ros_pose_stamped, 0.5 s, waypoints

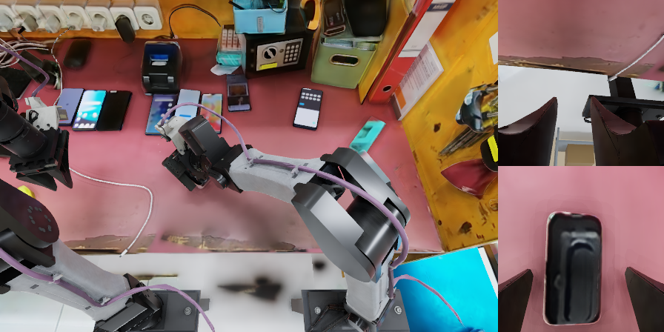R 344 159 46, 44 61 -66, 81 -58 0, 84. L 250 415 154, -3 -2 -100, 17 -98 2, 30. Camera 27 7 660, 46 0 -89, 0 -100 0
right_pose: {position: {x: 0.3441, y: 0.1588, z: 0.0457}, orientation: {x: -0.810, y: -0.415, z: -0.369, w: 0.190}}
right_gripper: {position: 0.0843}
left_pose: {position: {x: 0.2498, y: 0.4147, z: 0.1535}, orientation: {x: 0.996, y: 0.086, z: -0.015, w: 0.011}}
left_gripper: {position: 0.0299}

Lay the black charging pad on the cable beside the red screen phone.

right_pose: {position: {x: 0.3422, y: 0.1651, z: 0.0273}, orientation: {x: -0.813, y: -0.410, z: -0.367, w: 0.190}}
right_gripper: {position: 0.0834}
left_pose: {position: {x: 0.2496, y: 0.4140, z: 0.1557}, orientation: {x: 0.996, y: 0.085, z: -0.010, w: 0.009}}
left_gripper: {position: 0.0298}
